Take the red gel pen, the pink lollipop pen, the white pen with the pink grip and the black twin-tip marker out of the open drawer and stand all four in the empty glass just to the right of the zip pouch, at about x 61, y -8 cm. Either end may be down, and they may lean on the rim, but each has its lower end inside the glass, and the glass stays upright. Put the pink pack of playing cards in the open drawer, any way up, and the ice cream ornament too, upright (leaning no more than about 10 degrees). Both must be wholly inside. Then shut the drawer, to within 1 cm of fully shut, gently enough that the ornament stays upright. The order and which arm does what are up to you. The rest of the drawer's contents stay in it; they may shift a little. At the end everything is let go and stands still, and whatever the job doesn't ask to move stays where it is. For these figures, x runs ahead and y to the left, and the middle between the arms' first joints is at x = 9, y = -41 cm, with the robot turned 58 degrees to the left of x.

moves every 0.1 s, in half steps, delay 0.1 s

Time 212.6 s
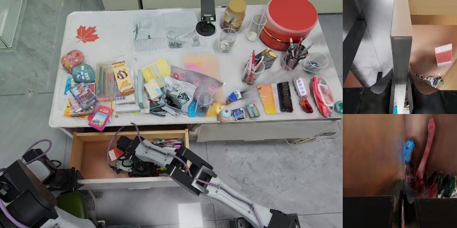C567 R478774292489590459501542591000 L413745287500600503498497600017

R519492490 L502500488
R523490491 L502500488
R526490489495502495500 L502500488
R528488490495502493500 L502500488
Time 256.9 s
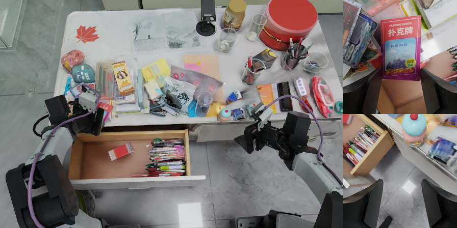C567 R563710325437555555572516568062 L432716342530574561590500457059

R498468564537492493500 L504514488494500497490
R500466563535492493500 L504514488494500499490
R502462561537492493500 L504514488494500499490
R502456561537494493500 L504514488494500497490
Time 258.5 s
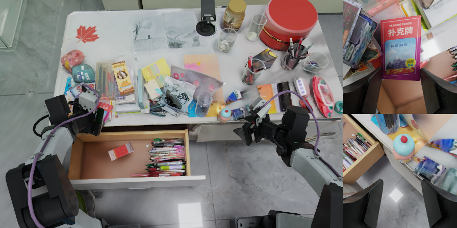C567 R562707333436548559569503573062 L432717342530574561590500457059

L504514488494500497490
L504514488494500499490
L504514488494500499490
R484512516 L500508482494500497490
R465524536 L497502475494500497490
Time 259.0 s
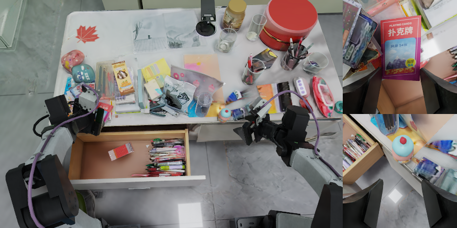C567 R562707333436548560569502573062 L432717342530574561590500457059

R451532552 L488500454494500499490
R453532562500508498500 L479498433494500499490
R470520559504512499500 L479496416494496497490
R481512552506514499500 L474494408492488499490
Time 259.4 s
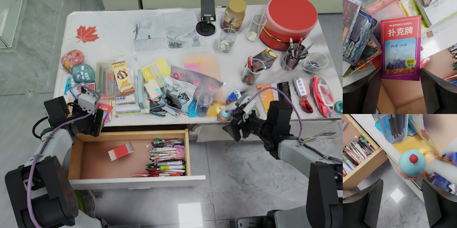C567 R552714338432549555565504576062 L431717340530573562590500457059

R493506541504514499500 L485490417492476499490
R493506535502512498500 L493488430494468499490
R501502526502510498500 L500486441496456499490
R506502517500510500500 L498484455498448500490
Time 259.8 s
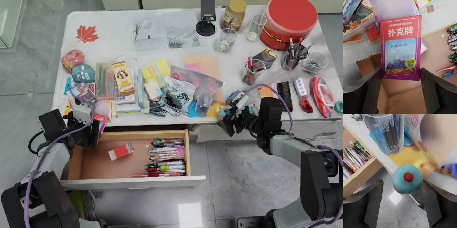C567 R549715344433548557566502575062 L430717330524575562594498466059

R509502511500510500460 L493480463500442502490
R509502509498510500460 L494478471502438502490
R509504507498508498460 L490476470504436503490
R509504507498508498460 L488474472506434503490
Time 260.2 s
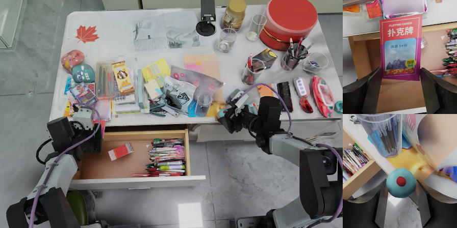C567 R549715345433547558566502575043 L431719323509578562599496491059

R507504505498508498460 L484466482511434506490
R505504505498506498460 L481460491515434508490
R504504503 L481462493517434508490
R502504500 L477466493517434508490
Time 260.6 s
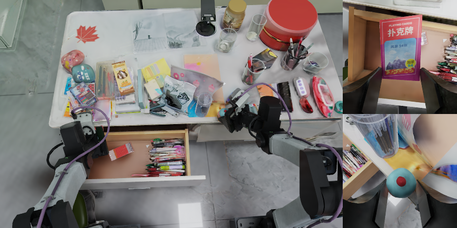C567 R550715346435548560569502573043 L433720318491580559598497518059

R510488489 L477472489517434508490
R519474480 L475474489517434508490
R524458459498494500490 L475478489515432508490
R526444437500490500490 L474480486515432508490
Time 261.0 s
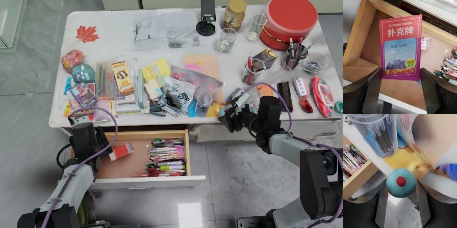C567 R550715346436548560569502572043 L433720316476580555591499541059

R500444421502476502490 L472488482511434508490
R466460407498464502490 L472498480507438507490
R450486409492462503490 L472498480503448506490
R436498407490458503490 L474496484503450508490
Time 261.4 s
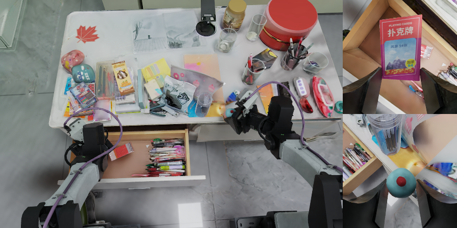C567 R552705340434547559565498576043 L432722314459578547574498567059

R424498405490454503490 L473492492507450509490
R427496412492458503490 L474490497507454509490
R424496419495458505490 L473494494507454509490
R421498425497458506490 L473496494505454509490
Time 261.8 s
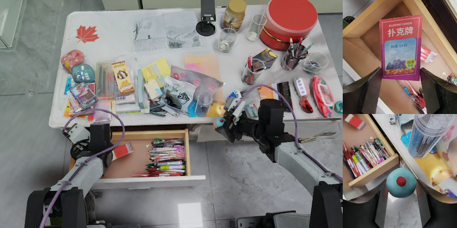C567 R541705331425549544551500586043 L431726312450578537559499581059

R423502427497460506490 L473496494505456511490
R421508429496460503490 L473498492505456511490
R420512433494460503490 L473500488503456510490
R420516435494460503490 L473502488503458510490
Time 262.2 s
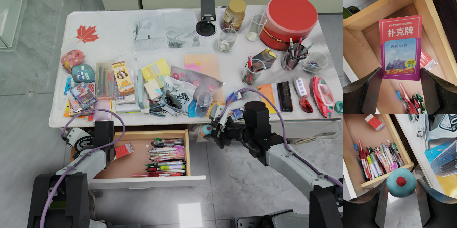C567 R530704325419549533537499593043 L430729312445578529545499590059

R448510453494470503490 L474510486501456510490
R473496474499482506490 L472520484501452510490
R490486487501488506490 L472530484498450512490
R493486489501490506490 L472536482498450512490
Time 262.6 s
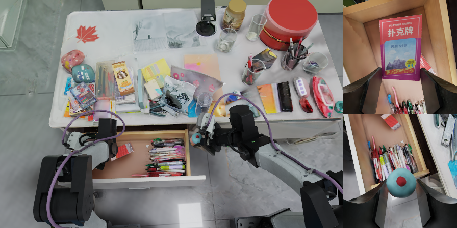C567 R521708318416551520525502597043 L429736312440578516523498597059

R493486489501490506490 L472546480498458512490
R493486489501490506490 L474550480498466512490
R495488489499492506490 L474536482498476512490
R497492490499494504490 L476528497502484512490
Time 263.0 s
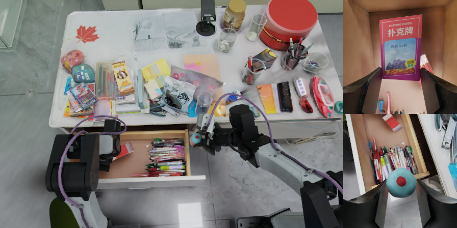C567 R521708318415549519522501598043 L428748309438579502505501600059

R499494492 L477518509506492513490
R501496494 L478516513506496513490
R500496498 L477512509504496513490
R502496500 L477506507504498513490
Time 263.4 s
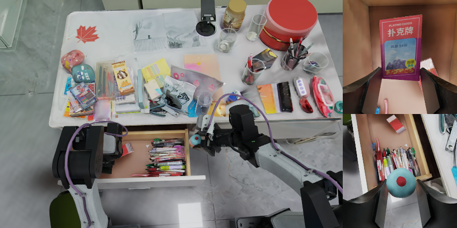C567 R520707316414548516519502598043 L428755308438578500501501600059

R500494502 L477500507502498512490
R500494502 L477496507502498512490
R500494502 L477496503500498512490
R502496502 L477496503500498512490
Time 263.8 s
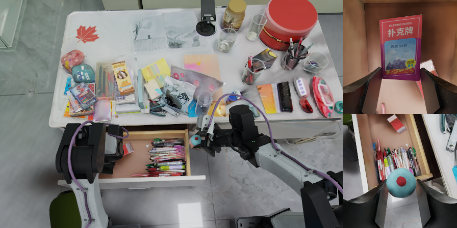C567 R520707316414548516519502598043 L428760309438578501500499600059

L478498501498498512490
L478492501498498512490
L478486501498498512490
L478480501498498512490
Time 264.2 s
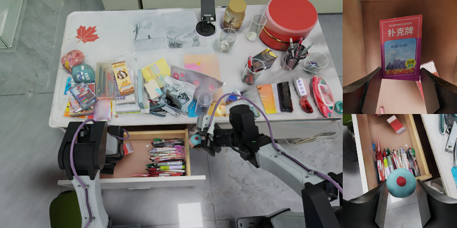C567 R520707316414548516519502598043 L428762309438578501500499600059

L478478501498498512490
L480480497499498510490
L487484494497500508490
L491486493
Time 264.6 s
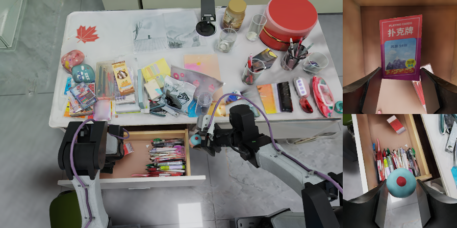C567 R520707316414548516519502598043 L426761310435576502500498600059

L495488493
L497490496
L498492498
L500494500
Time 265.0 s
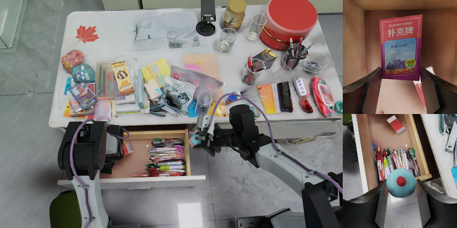C567 R520707316414548516519502598043 L425760309433575500500500600059

hold
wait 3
L500524498
L500548498
L500568498
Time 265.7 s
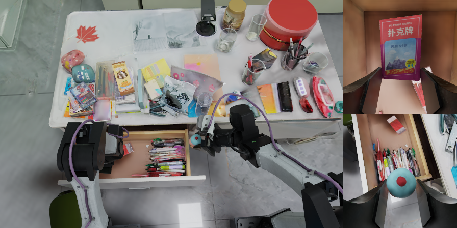C567 R520707316414548516519502598043 L425760309433575501500499600059

L502586498
L501572506
L502552516508500499490
L501538520510500499490
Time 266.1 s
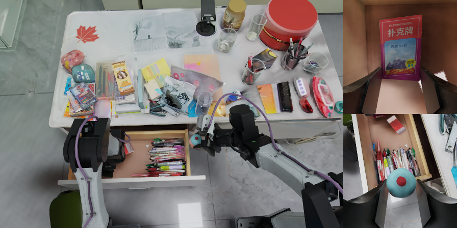C567 R520707316414548516519502598043 L425769306433575498500503600059

L502536518508500499490
L501532510
L501530506
L501526506502500498516
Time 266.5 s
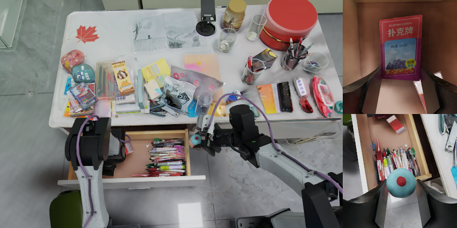C567 R520707316414548516519502598043 L425770308433575500500500600059

L501524504502500498516
L501524504502500498515
L502526502
L502522500
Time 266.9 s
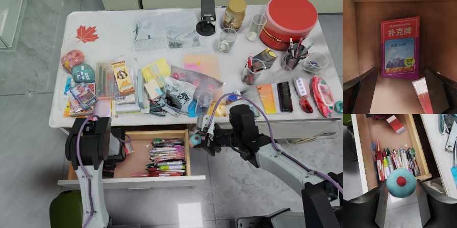C567 R520707316414548516520502598043 L425771309433575500500499600074

L502514502
L502506502
L501502504
hold
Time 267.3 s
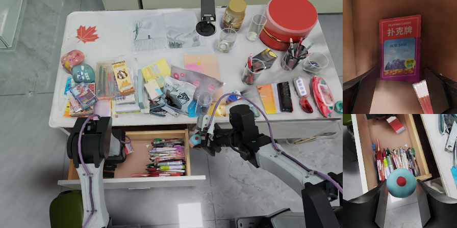C567 R520707316414548516520502598043 L425773309433575501499499600074

R470510498500496500490
R442518496500492500490 L503502496
R418528497500490500490 L503502496
R433526503498492502490 L503502496
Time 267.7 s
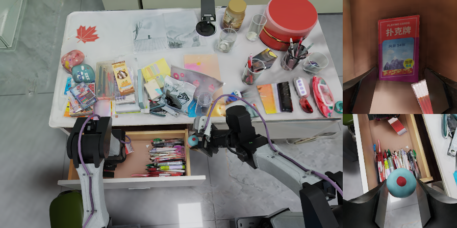C567 R516708315414548514516501599043 L425773309433575501499498600074

R431522515500494502490 L503486496
R425516520504494503490 L503468496
R407520516504492503490 L503454496
R426520510502494502490 L503452496
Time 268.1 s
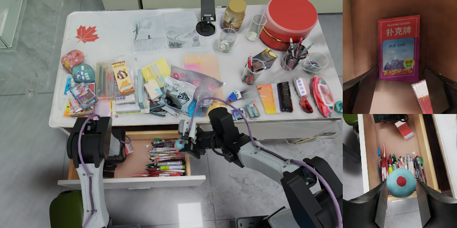C567 R505712313413549508510503599043 L425773309433575501499498600074

R430522513502496502490 L498436498500500498496
R423524516502494502490 L495428491501502496500
R406528512502490502490 L494420485499502494500
R426524508502492502490 L495434489
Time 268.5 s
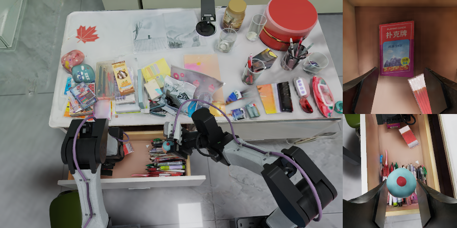C567 R494715313413549503505502600043 L424765310434575503499496600071

R430526507502494502490 L493430489501504492489
R426530508502494502490 L490422483501506490489
R408536508502492502490 L485406478504506486493
R427534502500494502490 L489422490506506489500
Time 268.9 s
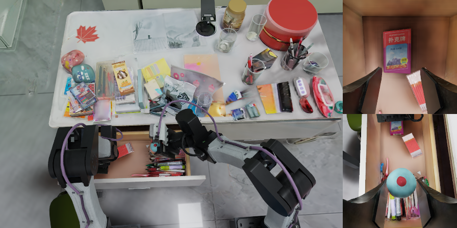C567 R485718313413549500501502600043 L423757309436577505500494600060

R435538504500494502490 L493424489506508489489
R435544505500496502490 L494426481504510486489
R422552508500494502490 L491414475504510484493
R439546502 L494430483504508488500
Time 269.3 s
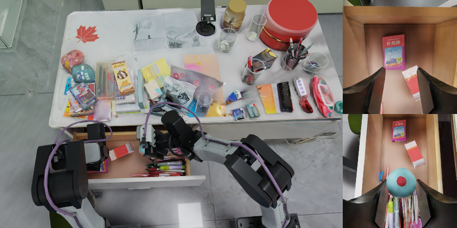C567 R473723313413549495495502600043 L418743310440579511501487599049

R445554501500496502490 L497438477506510487489
R445564503500496502490 L501448462506512483490
R439574504 L496442455509510479494
R446588499 L495444459515512478489
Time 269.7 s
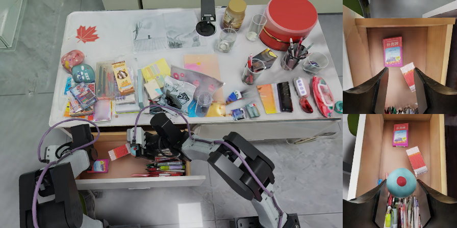C567 R466728313413548492492502600043 L416734308444581516502482598039

R456594498500498500490 L502456458517516476489
R459598503 L507468448518518474493
R469572504 L513478465513518480500
R471574502 L514480470517520480490
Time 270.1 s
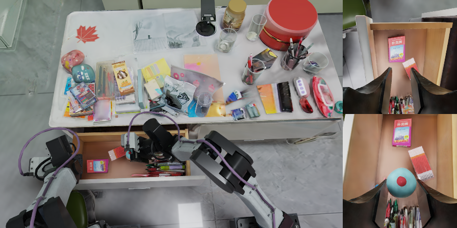C567 R460741312414549490490503599043 L411726300452585523500474597029

R469578502 L513484465521520479490
R465594503503502504490 L509484449527518475494
R478582497 L512482469524518483500
R489576494 L514484470529524480490
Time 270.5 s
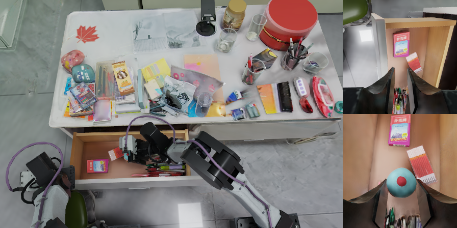C567 R456753313414549490490502599043 L409725290461587530498466594019

R488564498 L512486457534528474490
R486548502503500506490 L513488463529522478494
R492560499 L518500470533528476490
R497568496 L527510481540536475491
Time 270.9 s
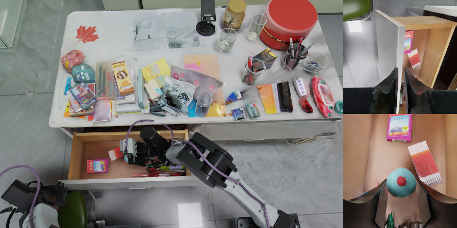C567 R455759313413549491490502600043 L405724281471587540496457590005

R495562495 L517540478540528473500
R497554494 L517558494541530477500
R497538494 L512544516540528491500
R495530495 L499542526538524501500
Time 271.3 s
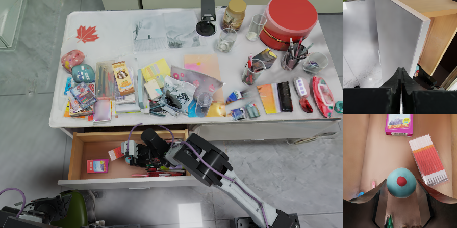C567 R455765313413549490490502600043 L408735274493585551491448585000

R495530495 L482544530537518507500
R497536494 L482560528536516503500
R499538492 L476538527529512506500
R501536490 L464506528526508516500
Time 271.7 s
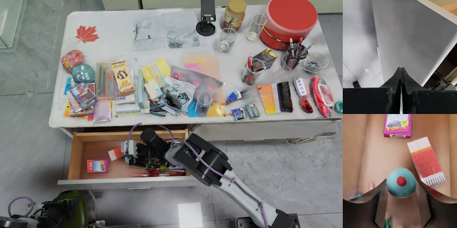C567 R454766313413548491490501600043 L411747274504580560490441580000

R501532490 L464482528522506519500
R501530490498500500522 L475478523518504515500
R501530492498500500522 L485480518515504510500
R501530490498500500520 L492482517513502506500
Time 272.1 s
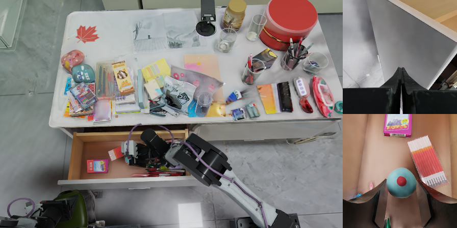C567 R454766313413548491490501600044 L408748276501577563495437577000

R503530490 L494482517513502506500
R504522488 L494482515512502504500
R499508494 L496486512510502503500
R496498499 L497490506506502503500
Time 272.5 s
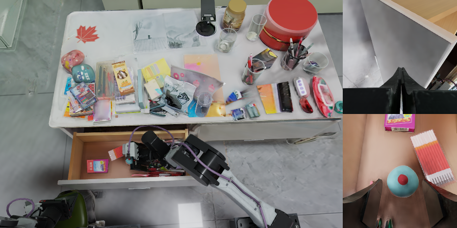C567 R455770312413549490490502600064 L407747277501575566497434575000

R496496503 L496492503
L496496501
L498498500
hold
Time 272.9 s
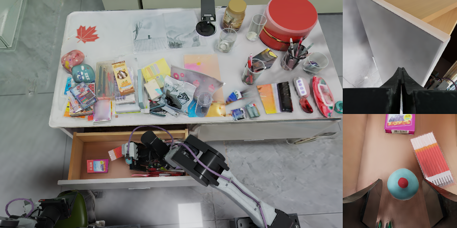C567 R454770312413548490490502599064 L407746278500573568498432573000

R520484503
R536466503
R550448505
R549420511
R539386525507498509500
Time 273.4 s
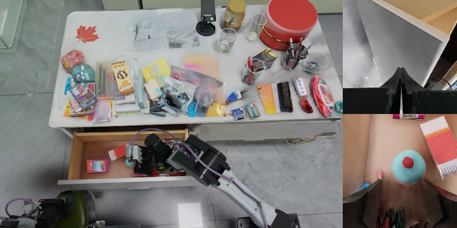C567 R461772308415552489491506599064 L407746278500573568498432573000

R539372525509498511500
R534390515507496509500
R540400503505494507500
R545406496504494503500
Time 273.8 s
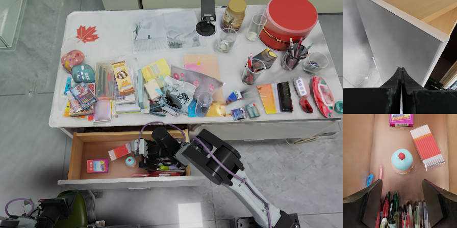C567 R466757312413549492493503600064 L407746278500573568498432573000

R556404491
R543418496
R547418494
R556422487
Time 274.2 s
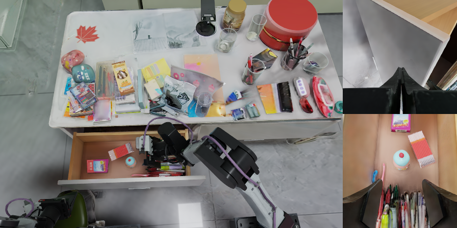C567 R471745312412548493492500600064 L407746278500573568498432573000

R569418481495496495500
R554430487
R556430485496500497500
R567438479495502493500
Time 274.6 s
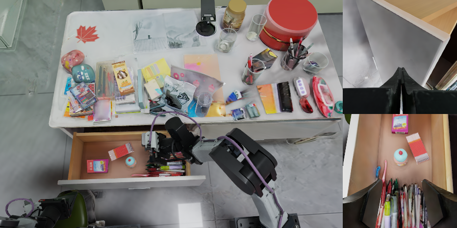C567 R477735312412547494493500600064 L407746278500573568498432573000

R582434473493504491500
R563442482495502493500
R565446482495504493500
R576456476493506491500
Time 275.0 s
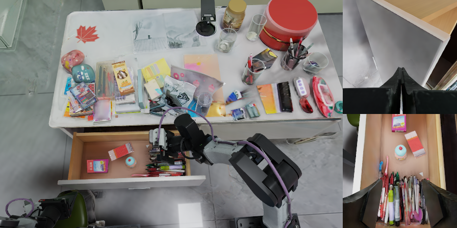C567 R484725312412548497496499600064 L407746278500573568498432573000

R593454468492510487500
R574458475493508489500
R575460480495512489500
R586470477494516485500
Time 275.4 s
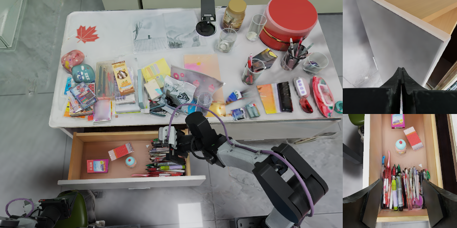C567 R493717311413550501501500600064 L407746278500573568498432573000

R605472471490520481500
R585474479494516483500
R586476477494518483500
R593484470490520481500
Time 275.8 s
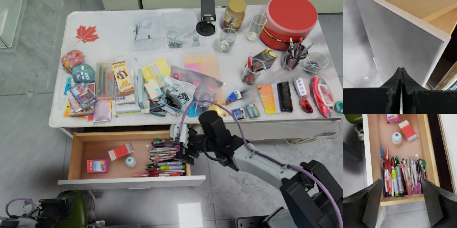C567 R503710311415553508510500600064 L407746278500573568498432573000

R603484467489522478500
R589484471492518483500
R579490470492516483500
R575502466488514482500
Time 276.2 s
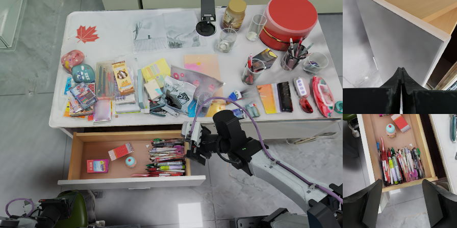C567 R513704310419556517520499598064 L407746278500573568498432573000

R571504467488512484500
R564502470490510487500
R557504469492508487500
R549504468491506489500
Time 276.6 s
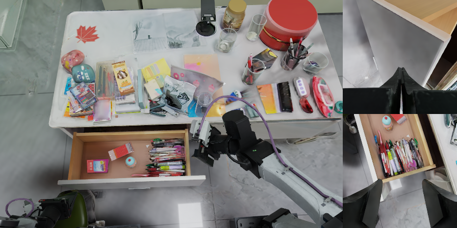C567 R520702309423560521526501596064 L407746278500573568498432573000

R544504470493506489500
R542504473493506489500
R542504475495506491500
R542502475495506491500
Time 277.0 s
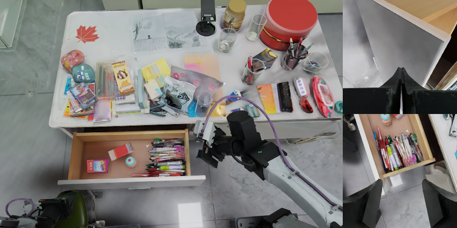C567 R523701308424562522529501596064 L407746278500573568498432573000

R537504477495504491500
R529506476495502493500
R525510477495502493500
R523508479497502494500
